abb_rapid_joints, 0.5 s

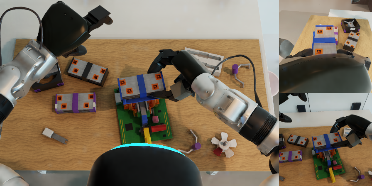R joints -54 -46 58 -7 44 40 -12, 317 1 151, -22 84 -49, 97 25 -1, 43, tips -31 58 136, -32 108 128, -56 40 57. L joints -51 68 -55 8 14 -12 20, 380 128 225, 41 -39 -82, 56 -60 57, 69, tips 9 43 133, 9 124 137, 43 42 57. Camera 0 0 859, 38 4 -92, 9 -100 -1
T_ROB_R: MoveAbsJ [-54.1,-45.7,58.3,-7.4,44.4,40.0,-12.2], vmax, fine, tool0;
T_ROB_R: g_MoveTo 42.8;
T_ROB_R: Set_thumb [-31.1,57.6,136.4];
T_ROB_R: Set_index [-31.7,108.0,128.0];
T_ROB_R: Set_middle [-56.3,40.4,56.9];
T_ROB_L: MoveAbsJ [-51.3,67.6,-55.3,8.0,14.3,-11.8,19.5], vmax, fine, tool0;
T_ROB_L: g_MoveTo 69.3;
T_ROB_L: Set_thumb [9.4,43.2,133.4];
T_ROB_L: Set_index [8.6,124.0,136.8];
T_ROB_L: Set_middle [43.5,42.1,57.1];

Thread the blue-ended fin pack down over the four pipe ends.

T_ROB_R: MoveAbsJ [-49.4,-41.7,62.4,0.9,37.7,30.3,-12.3], vmax, fine, tool0;
T_ROB_R: g_MoveTo 0.0;
T_ROB_R: Set_index [-31.8,108.4,128.1];
T_ROB_L: g_MoveTo 75.1;
T_ROB_L: Set_index [8.6,123.9,136.8];
